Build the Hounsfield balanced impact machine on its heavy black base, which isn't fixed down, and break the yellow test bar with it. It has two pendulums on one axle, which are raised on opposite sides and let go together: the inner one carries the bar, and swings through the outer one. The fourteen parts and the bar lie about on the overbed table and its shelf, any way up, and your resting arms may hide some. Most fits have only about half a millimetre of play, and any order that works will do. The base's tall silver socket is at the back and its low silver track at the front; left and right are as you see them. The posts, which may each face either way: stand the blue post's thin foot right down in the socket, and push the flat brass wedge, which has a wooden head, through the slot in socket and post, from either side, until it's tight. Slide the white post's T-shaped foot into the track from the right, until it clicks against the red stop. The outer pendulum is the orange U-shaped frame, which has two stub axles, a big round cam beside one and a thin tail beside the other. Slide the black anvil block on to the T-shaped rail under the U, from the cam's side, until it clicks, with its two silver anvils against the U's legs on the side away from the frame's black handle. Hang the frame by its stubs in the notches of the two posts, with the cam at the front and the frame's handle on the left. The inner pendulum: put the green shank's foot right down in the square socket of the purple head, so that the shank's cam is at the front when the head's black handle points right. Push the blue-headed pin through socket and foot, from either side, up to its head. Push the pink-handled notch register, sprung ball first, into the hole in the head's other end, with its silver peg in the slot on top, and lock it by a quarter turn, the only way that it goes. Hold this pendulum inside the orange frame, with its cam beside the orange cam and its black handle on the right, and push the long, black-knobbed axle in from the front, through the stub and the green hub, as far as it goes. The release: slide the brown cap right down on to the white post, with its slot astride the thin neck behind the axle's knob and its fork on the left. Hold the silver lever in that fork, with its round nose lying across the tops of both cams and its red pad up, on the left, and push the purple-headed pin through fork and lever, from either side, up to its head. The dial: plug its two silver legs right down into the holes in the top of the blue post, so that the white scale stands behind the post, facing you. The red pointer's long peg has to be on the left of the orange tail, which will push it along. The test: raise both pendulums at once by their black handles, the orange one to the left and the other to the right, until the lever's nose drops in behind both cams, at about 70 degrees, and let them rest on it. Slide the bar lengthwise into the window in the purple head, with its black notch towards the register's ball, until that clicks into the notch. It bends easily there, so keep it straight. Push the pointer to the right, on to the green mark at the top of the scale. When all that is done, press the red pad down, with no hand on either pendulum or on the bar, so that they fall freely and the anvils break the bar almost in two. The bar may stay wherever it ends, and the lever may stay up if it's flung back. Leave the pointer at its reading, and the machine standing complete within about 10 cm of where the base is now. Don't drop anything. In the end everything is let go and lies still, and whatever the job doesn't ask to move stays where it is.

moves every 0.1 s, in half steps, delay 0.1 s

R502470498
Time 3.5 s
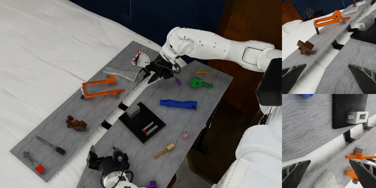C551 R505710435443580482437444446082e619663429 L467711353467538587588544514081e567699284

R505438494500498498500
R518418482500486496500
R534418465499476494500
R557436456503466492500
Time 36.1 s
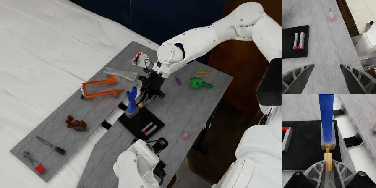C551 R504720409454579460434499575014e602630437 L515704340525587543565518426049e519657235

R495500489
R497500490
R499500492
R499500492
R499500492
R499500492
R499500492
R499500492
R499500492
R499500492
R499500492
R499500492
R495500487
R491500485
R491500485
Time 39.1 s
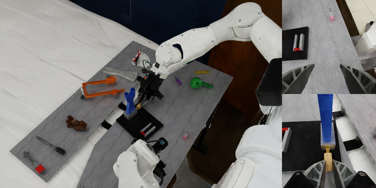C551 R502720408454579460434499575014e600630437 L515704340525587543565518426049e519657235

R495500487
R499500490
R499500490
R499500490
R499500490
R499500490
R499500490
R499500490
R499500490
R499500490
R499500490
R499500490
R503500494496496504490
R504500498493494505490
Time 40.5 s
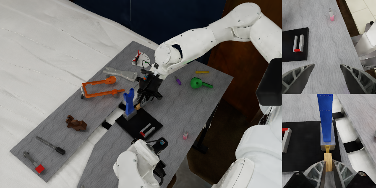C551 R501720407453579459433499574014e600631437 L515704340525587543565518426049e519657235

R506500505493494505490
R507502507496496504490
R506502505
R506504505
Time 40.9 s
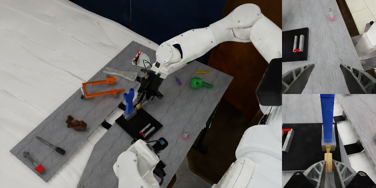C551 R501719407452576455431499572014e600632437 L515704340525587543565518426049e519657235

R506504505
R506502505
R506502505
R504502502
R504502502
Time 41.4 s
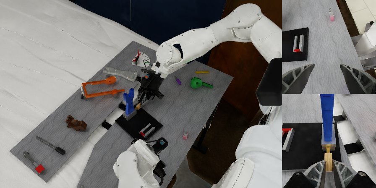C551 R502719408452576455431499572014e601632437 L515704340525587543565518426049e519657235

R502502502
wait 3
R496502496
R493502493500500502490
R489500491
R485500486498498504490
R485498486
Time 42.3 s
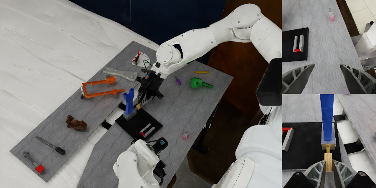C551 R501720408452575455431499572014e600632437 L515704340525587543565518426049e519657235

R487498487
R491498487
R491498489
R493498489
R493498489
R493498489
R493498489
R493498489
R493498489
R493498489
R493498489
R493498489
R493498489
R493498491
R495498493
R496498496
R496498498
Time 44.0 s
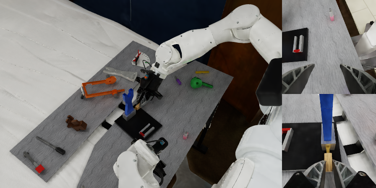C551 R501720408452575455431499572014e600632436 L515704340525587543565518426049e519657235

R498496498
R498494496
R498496496
R501496494
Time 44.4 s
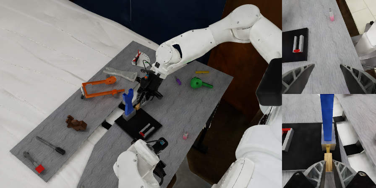C551 R501720407452575455431499572014e600632437 L515704340525587543565518426049e519657235

R501498492
R501500492
R499502494
R496502496
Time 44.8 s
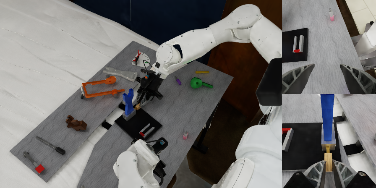C551 R501720407451575455431498572014e600632437 L515704340525587543565518426049e519657235

R494500495
R494500497
R491498493
R489498489500498504490
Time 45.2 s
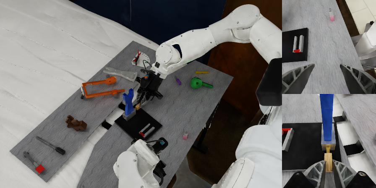C551 R501720408452575454431499572014e600632436 L515704340525587543565518426049e519657235

R489498489
R489498491
R491498491
R493498491
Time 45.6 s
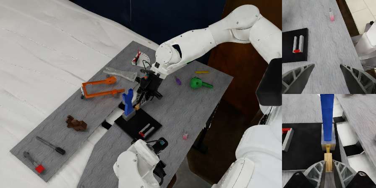C551 R500720407451574454430499572014e600632436 L515704340525587543565518426049e519657235

R493498491
R493498491
R493498491
R493498491
R493498491
R493498491
R493498491
R493498491
R493498491
R489498487
R486498484
R486498484
R489498487
R493498487
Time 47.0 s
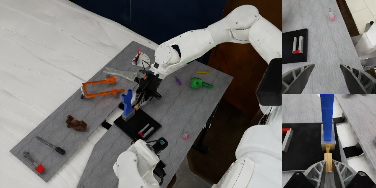C551 R499720407451574454430498572014e599633436 L515704340525587543565518426049e519657235

R493498487
R493498487
R493498487
R493498487
R493498487
R493498487
R493498487
R493498487
R493498487
R493498487
R489498485
R486498480
R486498480
R490498483
R493498485
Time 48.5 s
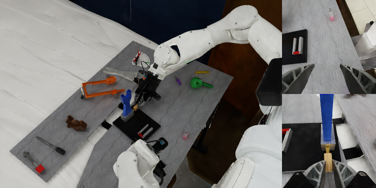C551 R498720406451575455430498572014e598633436 L515704340525587543565518426049e519657235

R493498485
R493498485
R493498485
R493498485
R493498485
R493498485
R493498485
R493498485
R493498485
R493498485
R490498483
R486498478
R488498479
R492498481
R494498483
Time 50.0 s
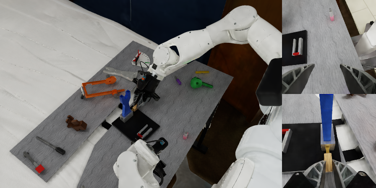C551 R497720406451575455431498572014e597633436 L515704340525587543565518426049e519657235

R494498483
R494498483
R494498483
R494498483
R494498483
R494498483
R494498483
R494498483
R494498483
R494498483
R499498488
R503498490
R505498492
R504498498496496502490
R502500502494494501490
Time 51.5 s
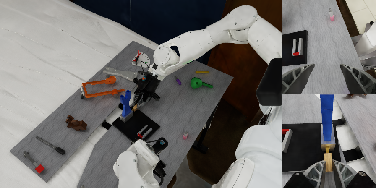C551 R498719406451574454430498571014e598633436 L515704340525587543565518426049e519657235

R500500504
hold
hold
hold
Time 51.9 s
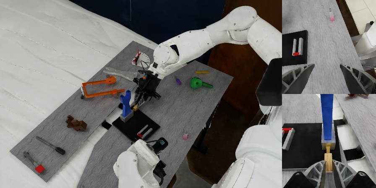C551 R498720406452573451428499570014e597633436 L515704340525587543565518426049e519657235

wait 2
R494500495
R491500491
R489500489498502502490
R487500487
R488500485
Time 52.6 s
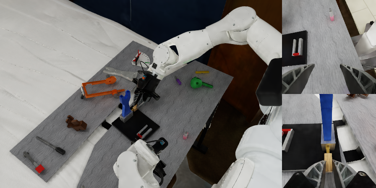C551 R497720406451572452429499571014e597634435 L515704340525587543565518426049e519657235

R491498487
R495498487
R497500490
R497500490
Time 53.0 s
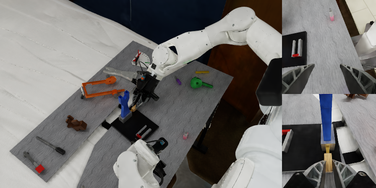C551 R496720405451572452430499571014e596634435 L515704340525587543565518426049e519657235

R497498490
R497498490
R497500490
R497500490
R497498490
R497498490
R497500490
R497500490
R497498490
R495498485
R492500483
R492498483
R495498485
R497500486
R497500486
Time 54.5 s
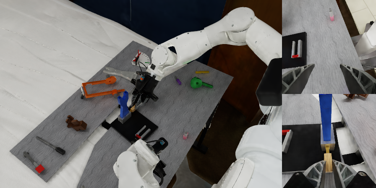C551 R495720404450572452430499571014e595634435 L515704340525587543565518426049e519657235

R497498488
R497498488
R499500488
R499500488
R499498488
R499498488
R499500488
R499500488
R499498488
R496498483
R492500479
R492500481
R496498483
R499498486
R499500486
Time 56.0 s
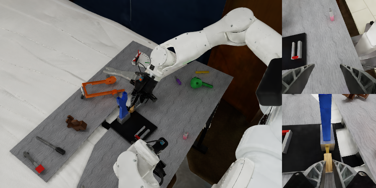C551 R494720404450572452430499571014e594634435 L515704340525587543565518426049e519657235

R499500486
R499498486
R499498486
R499500486
R499500486
R499498486
R499498486
R499500486
R499500486
R496498481
R492498479
R492498479
R496500481
R498500484
R500500484
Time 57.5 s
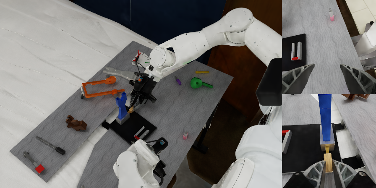C551 R493720403450572452430499571014e594634435 L515704340525587543565518426049e519657235

R500498484
R500498484
R500500484
R500500484
R500498484
R500498484
R500500484
R500500484
R500498484
R507498493
R516500502496498502490
R521500510
R524500521498498500490
R523502527498498500490
R523502529
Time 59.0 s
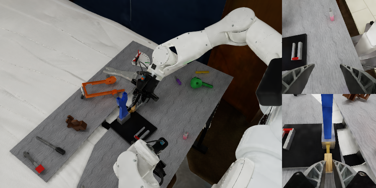C551 R497720406450571450429500570014e597634435 L515704340525587543565518426049e519657235

R514500520
R510498517500498500490
R510498517
R510498519498500502490
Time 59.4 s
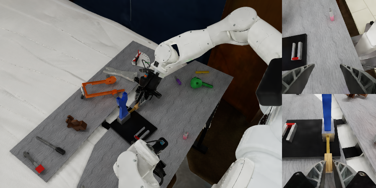C551 R499720408451571449428500569014e598634436 L515704340525587543565518426049e519657235

R507496513
R507498513
R505496513
R507498515
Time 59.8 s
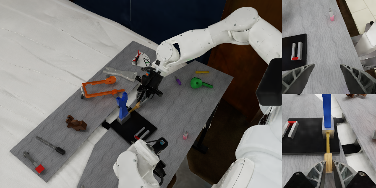C551 R501720410451570448428501569014e600634436 L515704340525587543565518426049e519657235

R508498517
R506498517
R503498512
R499496508
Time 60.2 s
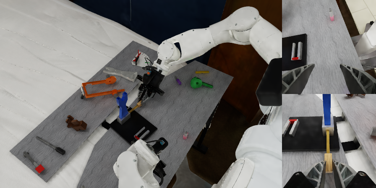C551 R502720411451570448428501569014e601634436 L515704340525587543565518426049e519657235

R499496508
R499496508
R499496508
R499496506
R497498506
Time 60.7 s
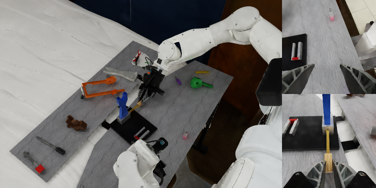C551 R503720412451570448428501569014e601634437 L515704340525587543565518426049e519657235

R498498504
R498498502
hold
R503502490
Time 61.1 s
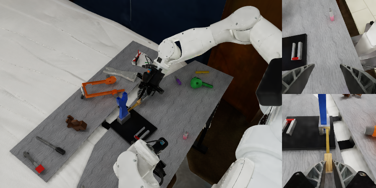C551 R502719414449570449429499570014e601634437 L515704340525587543565518426049e519657235

R503502490
R503502492
R503502494
R502502496
R500502496
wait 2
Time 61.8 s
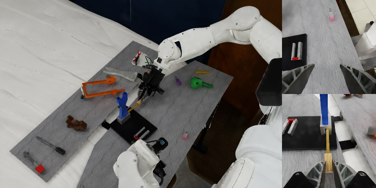C551 R502720413450570449428500570014e601634437 L515704340525587543565518426049e519657235

hold
R504500496496498502490
R510502497494500501490
R508500499
R504500504
R501500506
